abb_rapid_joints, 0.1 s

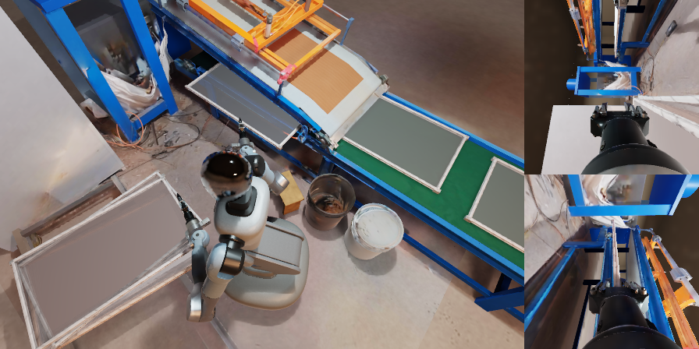R joints -78 74 73 78 -57 -21 17, 224 -835 503, 36 -93 -1, 0 -1 100, 27. L joints 37 -61 45 -98 58 20 -15, 425 -165 543, 67 -74 0, 0 0 -100, 51. Camera -175 440 1947, 10 -51 -85, -98 -18 0
T_ROB_R: MoveAbsJ [-78.2,74.0,73.2,77.9,-57.0,-21.1,17.4], vmax, fine, tool0;
T_ROB_R: g_MoveTo 27.1;
T_ROB_L: MoveAbsJ [37.2,-61.2,44.9,-98.2,57.5,19.8,-14.9], vmax, fine, tool0;
T_ROB_L: g_MoveTo 51.3;

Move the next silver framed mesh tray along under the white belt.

T_ROB_R: MoveAbsJ [-79.2,72.7,74.4,79.1,-56.7,-21.0,16.0], vmax, fine, tool0;
T_ROB_R: g_MoveTo 0.0;
T_ROB_L: g_MoveTo 52.1;
